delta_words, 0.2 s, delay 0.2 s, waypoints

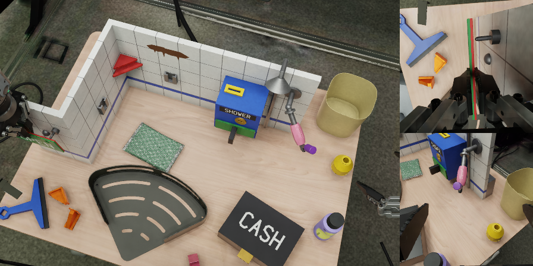R 329 742 280, -51 50 70, 81 0 59, 100. L -355 795 375, 2 100 6, 31 -7 95, 5. Camera 994, 0 90 43, 100 0 0

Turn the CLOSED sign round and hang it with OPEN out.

R up 1 away 1 tipaway 0 L right 4 down 4 away 7 tipaway 5 tipright 2 close 5
